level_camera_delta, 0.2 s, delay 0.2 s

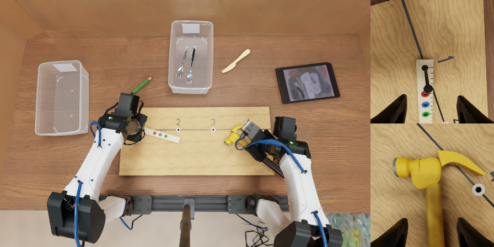R 235 831 91, -29 94 18, 66 6 75, 49. L -195 814 155, 3 99 16, 26 -16 95, 48. Camera 919, -2 98 20, 100 2 0

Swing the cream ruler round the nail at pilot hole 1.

R500500500500500500501 L498553501485499502501
